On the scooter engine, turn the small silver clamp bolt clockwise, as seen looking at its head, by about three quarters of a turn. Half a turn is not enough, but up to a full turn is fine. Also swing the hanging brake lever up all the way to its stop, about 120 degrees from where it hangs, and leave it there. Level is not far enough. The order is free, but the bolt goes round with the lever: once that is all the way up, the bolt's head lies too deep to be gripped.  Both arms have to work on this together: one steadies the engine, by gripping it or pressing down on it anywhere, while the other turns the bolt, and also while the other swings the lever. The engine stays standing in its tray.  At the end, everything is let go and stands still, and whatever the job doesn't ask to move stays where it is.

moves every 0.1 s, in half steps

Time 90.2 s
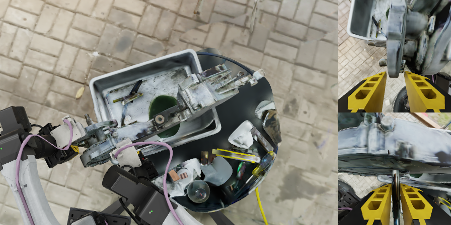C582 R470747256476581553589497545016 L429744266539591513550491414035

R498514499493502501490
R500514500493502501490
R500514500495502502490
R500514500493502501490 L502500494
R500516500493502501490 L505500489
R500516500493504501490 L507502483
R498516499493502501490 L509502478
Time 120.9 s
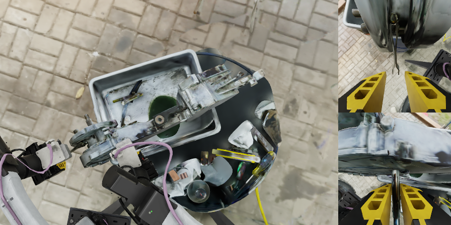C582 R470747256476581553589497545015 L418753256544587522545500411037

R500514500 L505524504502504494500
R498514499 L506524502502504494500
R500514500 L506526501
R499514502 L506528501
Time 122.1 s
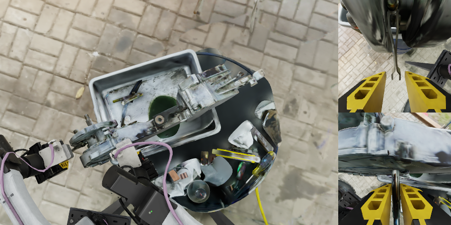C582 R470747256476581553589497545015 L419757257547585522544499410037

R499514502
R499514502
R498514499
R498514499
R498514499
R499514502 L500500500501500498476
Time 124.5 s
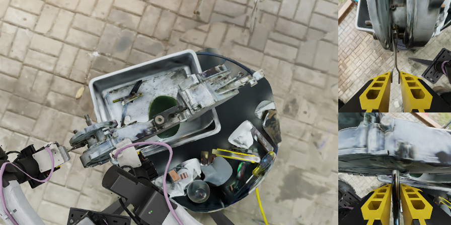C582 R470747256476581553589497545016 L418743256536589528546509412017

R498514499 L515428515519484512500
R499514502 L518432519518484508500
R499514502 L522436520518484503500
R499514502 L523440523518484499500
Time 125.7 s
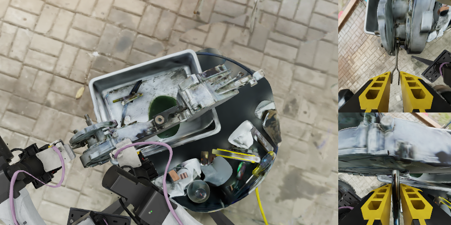C582 R470747256476581553589497545016 L421735257528590532549516414018

R499514502 L513468516517490492500
R499514502 L507474514514492493500
R499514502 L507476514513494495500
R499514502 L507476514513496495500
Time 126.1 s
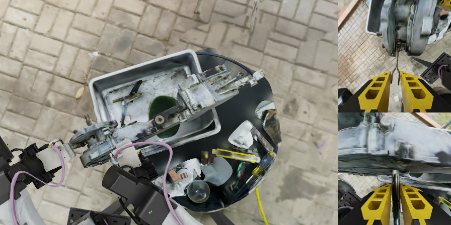C582 R470747256476581553589497545016 L422734257528590533552515416018

R497514501 L507476514514498497500
R498514499 L507478514514500497500
R498514499 L507478514514502497500
R500508500497502501540 L501490507508506501534
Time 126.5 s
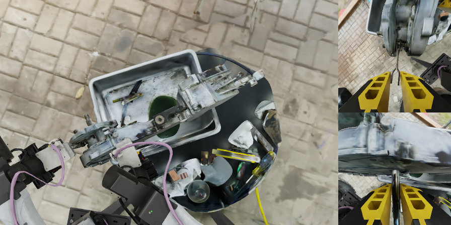C582 R470747255476582552589497545022 L423733259529588536554516417025

R500500500500500500540 L497502501502510505534
R505478493502500501527 L486510487501506507520
R506430492511502509500 L473548467481496503500
R509388480515504515500 L460548466479490504500
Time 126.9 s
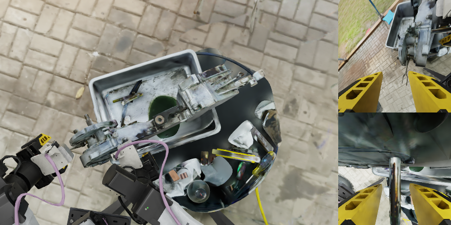C582 R473754252483588545588493547054 L425718262530575559555537425051

R510356467518504519500 L457536464481486509500
R507356479521506522500 L462550466472492510500
R506376496522508525500 L464570472464496508500
R509406510519510521500 L462594477454498506500
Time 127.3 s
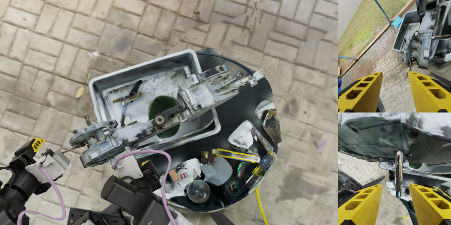C582 R474745246481588544587494549054 L426710261527567569558546432051

R504426517518510519500 L457606477449496507500
R500428520520510519500 L457608477449496508500
R498426521520510519500 L456608477449496508500
R496428520520508519500 L458604476450498509500
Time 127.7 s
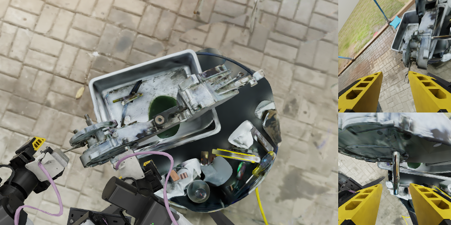C582 R475742247481586547588494547054 L425714261530570565560540430051

R494438515516506518500 L461590475457498514500
R495466511511504511500 L468564473468498519500
R495492507 L472540475476496520500
R494508504 L474526480483496519500
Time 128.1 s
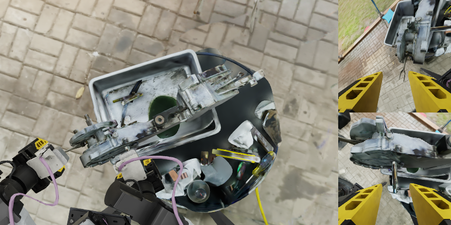C582 R474735248476581553590497544054 L423721259531577556558532425051

R496512500 L478518486487496516500
R496512500 L481514489490494513500
R496512500 L483510493493494510500
R496512498 L489506495496496505500
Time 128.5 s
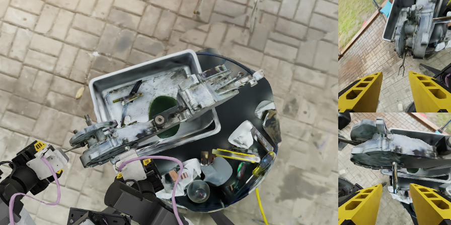C582 R474735248476581554590497544054 L421723258526581553557531424051

R496512498 L494502499
R498510499
R498508499
R499504497
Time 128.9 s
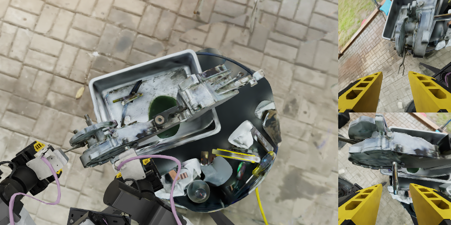C582 R474736249477581553590497544054 L420723257525582552558531424051

hold
hold
hold
hold
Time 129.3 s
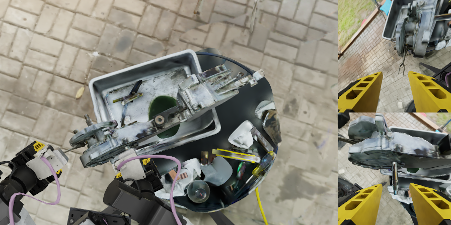C582 R474736249477581553590497544054 L420723257524582552558531424051

hold
hold
hold
hold
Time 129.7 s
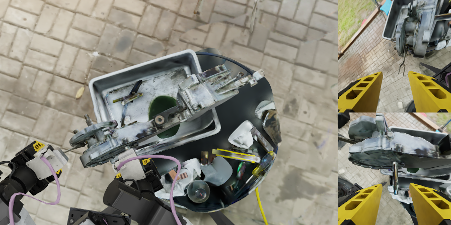C582 R474736248477581553590497544054 L420723258524582552558531425051

hold
hold
hold
hold
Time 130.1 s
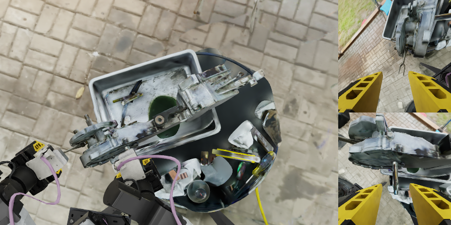C582 R474736248477581553590497544054 L420723258524582552558531425051

done
